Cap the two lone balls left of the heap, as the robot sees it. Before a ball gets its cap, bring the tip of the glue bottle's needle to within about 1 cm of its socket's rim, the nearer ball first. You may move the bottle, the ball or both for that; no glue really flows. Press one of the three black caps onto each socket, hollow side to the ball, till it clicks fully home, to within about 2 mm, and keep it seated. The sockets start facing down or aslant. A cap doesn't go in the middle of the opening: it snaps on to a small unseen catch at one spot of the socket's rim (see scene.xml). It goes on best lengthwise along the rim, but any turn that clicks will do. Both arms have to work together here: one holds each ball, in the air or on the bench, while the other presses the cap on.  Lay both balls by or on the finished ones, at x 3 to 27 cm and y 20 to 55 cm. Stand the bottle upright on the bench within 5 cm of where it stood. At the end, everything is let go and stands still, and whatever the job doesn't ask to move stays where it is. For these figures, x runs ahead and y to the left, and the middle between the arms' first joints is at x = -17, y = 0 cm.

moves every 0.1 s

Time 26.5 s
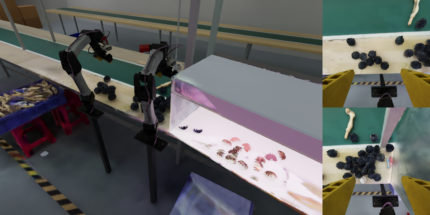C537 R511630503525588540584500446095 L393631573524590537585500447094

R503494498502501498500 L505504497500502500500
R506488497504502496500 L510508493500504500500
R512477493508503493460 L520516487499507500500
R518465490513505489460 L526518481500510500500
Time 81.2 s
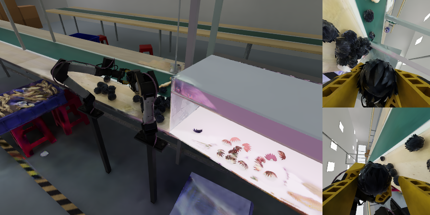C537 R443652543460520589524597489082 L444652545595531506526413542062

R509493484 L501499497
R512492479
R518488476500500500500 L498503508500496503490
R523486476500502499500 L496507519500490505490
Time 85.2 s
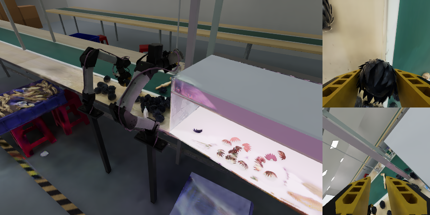C537 R522590483561512578543577454031 L423691592512595529550469581062

R521494472493516491500 L453524515501485522490
R522495470492517491500 L457523511502487518490
R527497465491520490500 L460521510502488516490
R529497460491522489500 L461521510503488515490
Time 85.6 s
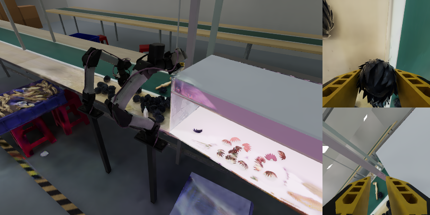C537 R529589476574512567541571442031 L421694593508596528549472582062

R524498460490521489500 L461519507502489516490
R520499460490520489500 L461517506502489516490
R515500459489519489500 L461514506502489515524
R512499456489520489500 L461512505502489515524
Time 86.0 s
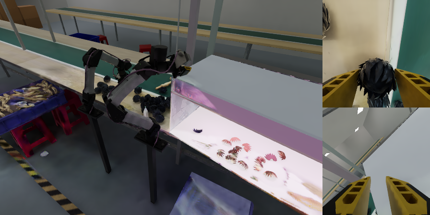C537 R539590461590511541527559424031 L421696594507595529549471582076

R505497470492512491500 L461512504501489515517
R504497471492512492500 L461509503501489515500
R504498468492513492500 L464504501501491515500
R502499473493511493500 L472501500501493513500
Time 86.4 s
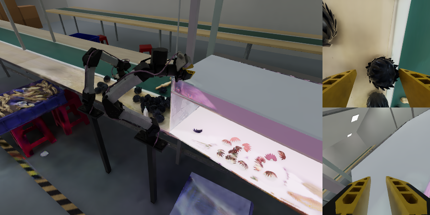C537 R543591449597509523516550415031 L418697595503595530545472584085

R500500470493512495500 L477491495501495512500
R498500469492512495500 L479482492501496511500
R498501472494511496500 L480481492501496511500
R496506472493510498500 L484475488501498510500
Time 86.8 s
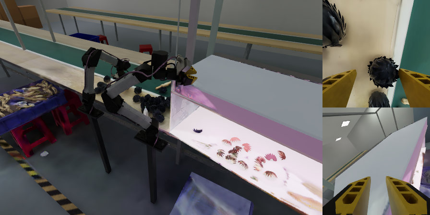C537 R544592438599508507502544410031 L416696594501596529545474586085

R494509472493509500500 L491471485501501509500
R494508476494508500500 L493472488502501509500
R492509481494506501500 L502475483502505508505
R491510486494504503500 L508480478502508507505
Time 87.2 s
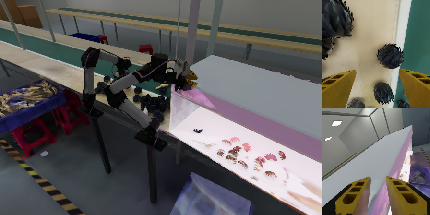C537 R544595429599510495491539408031 L418691589500597526549477584087

R489511482495506503500 L511483475501509506500
R489517484496505505500 L513484473501511505500
R490522488497502506500 L513486473501512504500
R490525489497501507500 L516487471501513504500
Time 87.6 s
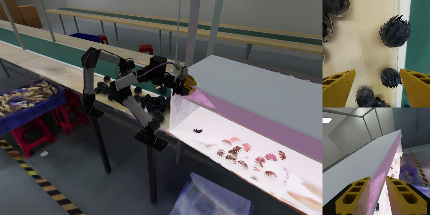C537 R541599419597514482478533408031 L428690578504597522561480577090

R492519496498499505500 L508488480502510504500
R495525501498496506500 L507490479502510504500
R496532503498494507500 L509489477502511504500
R496541499499494508500 L513489472501513504500
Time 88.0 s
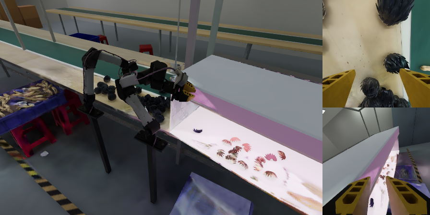C537 R540605416597518481477529407031 L434689570507598519569481570090

R496532500500495507500 L508490479502510504500
R499533505500492506500 L508489480502510503500
R501535507499490506500 L510489479503511502500
R502545505500489508500 L514488474503514502500
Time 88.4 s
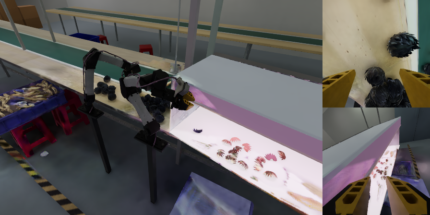C537 R540618414595527486478527406031 L442690559510599513579484559090

R500533505500492505500 L510488481503511502500
R501532507500490505500 L510488483503510501500
R504536508501488505500 L510489483503510501500
R505545507501487506500 L512490477503512501500
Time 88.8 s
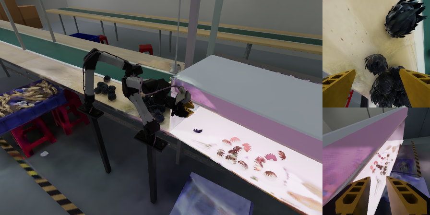C537 R541629414594533494485525404031 L448689550514599509585483549090

R507548509502486507500 L511491479504512502500
R508546512502485506500 L507492486504509502500
R508542514501485505500 L503493494505506502500
R506527512500488502500 L499495501505503503500
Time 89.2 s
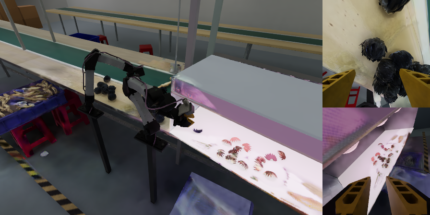C537 R543645415591542506493528404031 L452688542517598505590482540090

R505526514501488502500 L496495506505501504500
R506529515501487502500 L495495507506500504500
R507539519503485504500 L495496508506500504500
R505530515503489503500 L494498508506500504500
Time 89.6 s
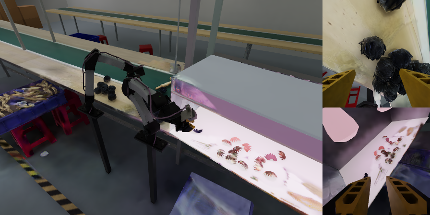C537 R545656419587547517503530405031 L453687541518598505590482539090

R505527516502488502500 L493498509506500504500
R507526518502487501500 L494498509506499504500
R508532522504485502500 L495498508505499503500
R511536525505484504500 L497499506504499502500
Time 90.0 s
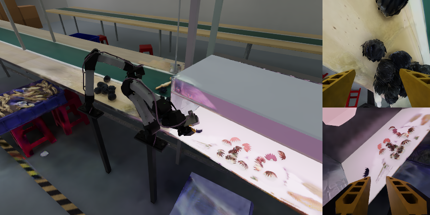C537 R548666423581551529513533406031 L452686543515599508591483539090

R513533527504483504500 L498500504
R513527526503484502500 L499500502
R513527525503485503500
R513527526503485503500
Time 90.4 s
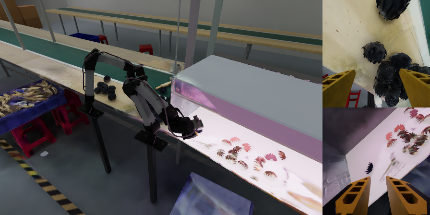C537 R552677431570555545526539412031 L451686544514599510591483539090

R513525526503485503500
R511524524502487503500
R508520520502489502500
R507516517501490502500
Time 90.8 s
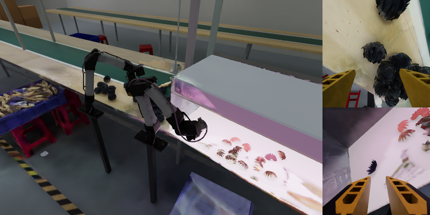C537 R555685438561557555536542417031 L451686544514598510591483539090

R505513514501492502500
R504509512501493501500
R504504508501495500500
R504502506501496500500
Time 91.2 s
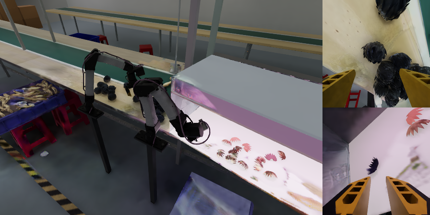C537 R556690442554558560541544420031 L451686544514598510591483539090

R504501506501497500500
R504501507501496500500
R504502508501496500500
R503503507501496501500
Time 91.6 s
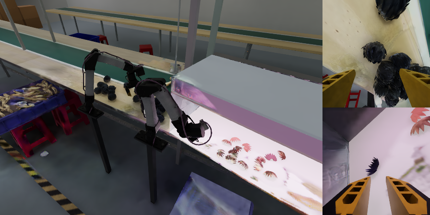C537 R557692443552559562543545422031 L451686544514598510591483539090

R502500505501497500500
R502498503
R501496502
R501496503
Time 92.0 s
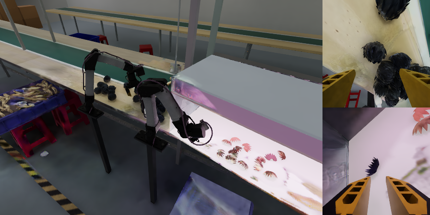C537 R558693444551559563545544422031 L451686544514598510591483539090

R500497503
R500497503
R500497502
R499498502
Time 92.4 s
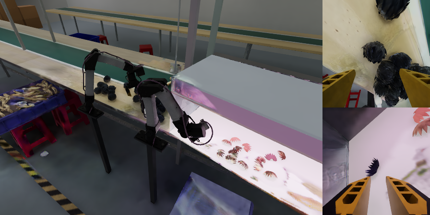C537 R558692444551559563545543422031 L451686543514599510591483539090

R498498502
R497499503
R498499502
R498499502
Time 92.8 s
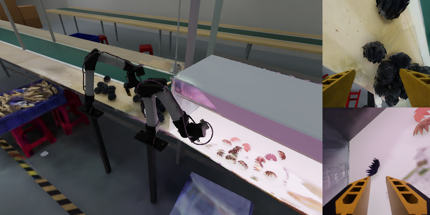C537 R558693444551559563545544423031 L451686543514599510591483539090

R499499501
hold
hold
hold
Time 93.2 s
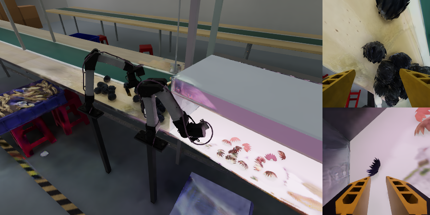C537 R558692445550558564545545423031 L451686543514599510591483539090

R502503502 L498503503498501499500
R505506503 L497506505495501498500
R509512507500499500500 L494513510490502495500
R512519509 L489521514485503494500
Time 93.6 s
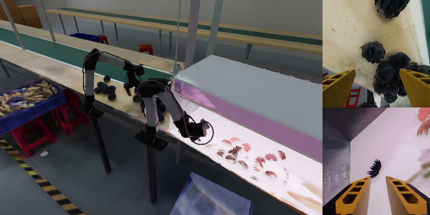C537 R559694447549558565546546424031 L451687545518598505590482539090

R512521510500500501500 L489530511486504494500
R513518509 L495534504488505495500
R512515507 L502535496492506496500
R511515505498502499500 L507533494495505496500
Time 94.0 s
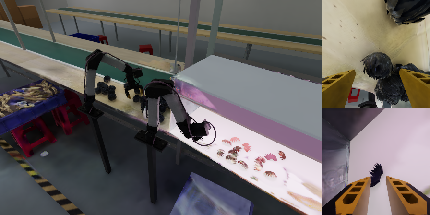C537 R562697451547557567548548426031 L449697548520598494590484540090

R509514504497503500500 L506526495498503497495
R508513504497503500500 L504520497499502498495
R508512504497503500500 L502512498500501498494
R507513504497503500500 L500508498499501499494
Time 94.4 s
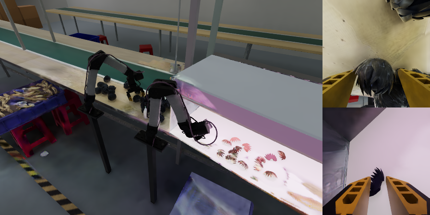C537 R565699454548556568548548426031 L451702548523597493590482539083

R506514503497503501495 L497507496499501500494
R505513503497503500495 L496506496499501501494
R504512502497503500494 L495506496499501501494
R503511501497503500495 L494506496499501501494
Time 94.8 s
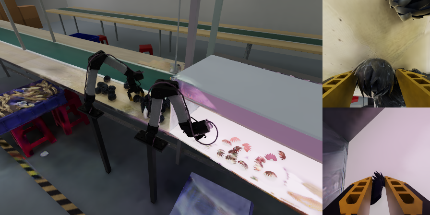C537 R566700456548556568548548426025 L452703548524597493590481539075

R501510499497503500494 L495505496499501501494
R500510497497503500495 L497503498499501501494
R499510496497503501500 L499500499500501500494
R499510496497502501500 L500500500500500500494
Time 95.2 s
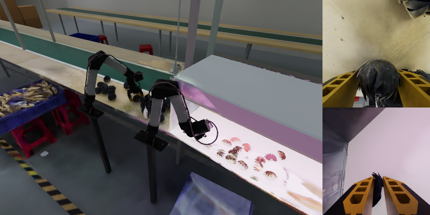C537 R567700456548556567547548426018 L451704547523597492591482538066

R498510496497502501500 L499500500500500500494
R498508497497502501500 L499500500500500500494
R499505498 L499500500500500500495
R499504498 L499500500500500500495
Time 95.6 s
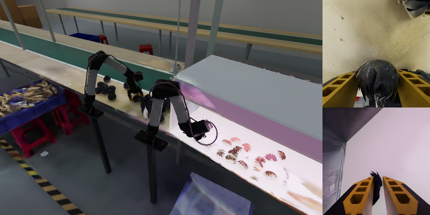C537 R567702456549557566547546425018 L451704547523597492591482538064

R499504498499501501495 L499500500500500500507
R498504498499501502495
R497503499500500502494
R497503500500500502495
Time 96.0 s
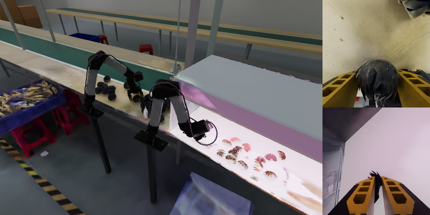C537 R567702456550558565546545424012 L451704547523597492591482538064

R498503500500500502495
R498503500500500502495
R498503500500500502495
R498502500500500501495
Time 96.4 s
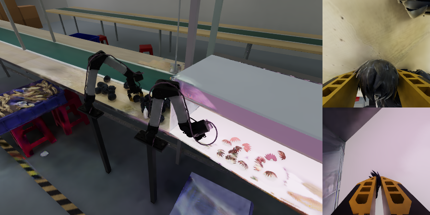C537 R567702456550557565546546424008 L451704547523597492591482538064

R498502500500500501495
R498502500500500502495
R498502500500500501495
R498502500500500501495
R498502500500500501495
R498503500500500502507
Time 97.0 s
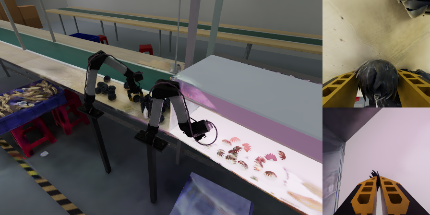C537 R567702456550557565546546424005 L451704547523597492591481538064

R498503500
R498503500 L500496500
R498502500 L499493500
R498502500 L498481500
R498502500 L496471499499500500500
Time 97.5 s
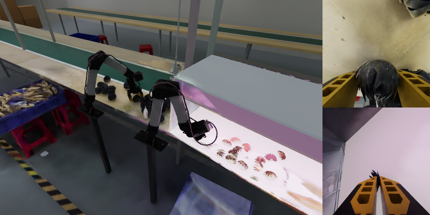C537 R567702456550557565546546424005 L450703547522597491591483538064

R499501500 L495458493496499499500
L498447489494499496500
L501449490495499495500
R498497499 L503451484492498495500
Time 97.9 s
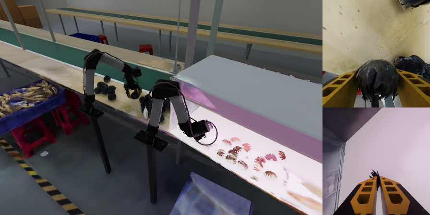C537 R567702456550557565546546424005 L448693543523596486591483538064

R497494499 L505455477489498496500
R497492498 L507454471487497496500
R494487495 L511453467485497496500
R492484492 L515453463484498495500
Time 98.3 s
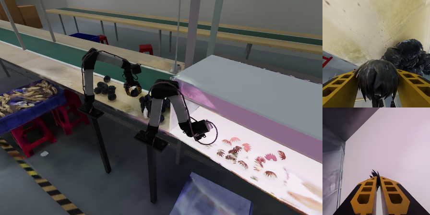C537 R566702455548560565544547424006 L450683536525594475590486541064

R492480490 L517454462483498495500
R493476489500499496500 L518460459482498496500
R495471487500498493500 L519464457480498497500
R499469488501498490500 L519469460481498498500
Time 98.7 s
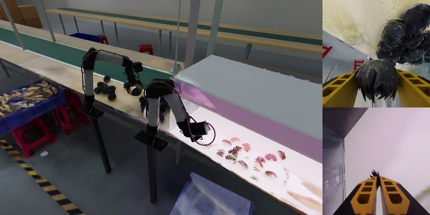C537 R560701450545564563539549422006 L455674524528588461590490542064

R502469491501497489500 L521475460479498500500
R505470496502496489500 L523481459477498501500
R508471498503496488500 L521486463478499502500
R512471499503496487500 L521485461477499502500
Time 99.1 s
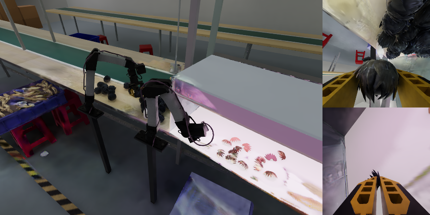C537 R557700448543565562538549422006 L460672514527580447590497543064

R515472500502497487500 L523482462478499502500
R517472501502497486500 L522481465479499501500
R518472501502497486500 L521483468481500501500
R518472501502498486500 L519484473483500501500
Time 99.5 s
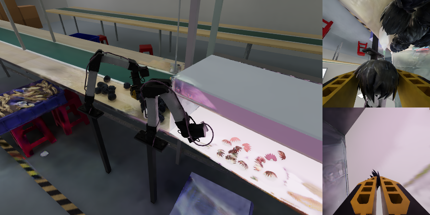C537 R556699448542565563539550423006 L465670503524569432591508541064

R518472501502498486500 L519485477485500500500
R516476500502498487500 L517486480486500500500
R512484500502498491500 L515486483488499500500
R507492500501499495500 L513487487490499499500
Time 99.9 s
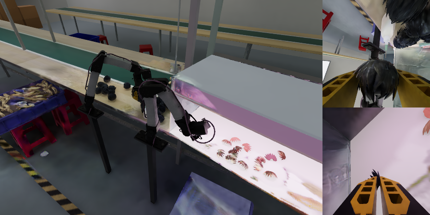C537 R560693448548559565545547424006 L468670497522562425591514539064

R503498500 L513488489491499499500
L513489489492500499500
L513490489492500499500
R499502500 L513490488492500500500
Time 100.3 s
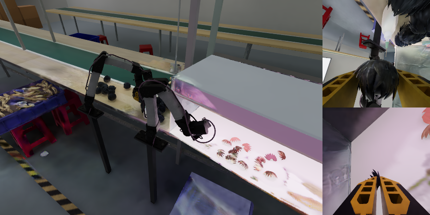C537 R561692448549558565547546425006 L470670495522559422591516538064

R499502500 L511489490493500499500
R499502500 L510489493494499499500
R499502500 L509489496495499499500
R499502500 L508490497495499499500
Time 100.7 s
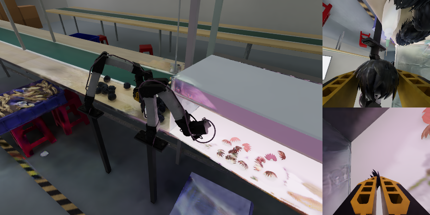C537 R561692448549558565547546425006 L470670494522557421591517538064

R499502500 L507490497496500499500
R499502500 L507490497496500499500
R499502500 L505492497497500499500
R499502500 L502495497
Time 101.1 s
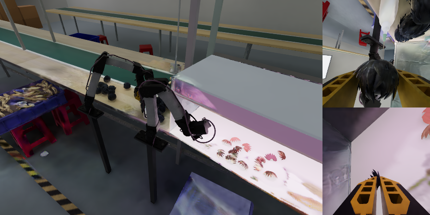C537 R561692448549558565547546425006 L472667493523555420591516537064

R499502499 L500498498
R499502499
R499502499
R499502500
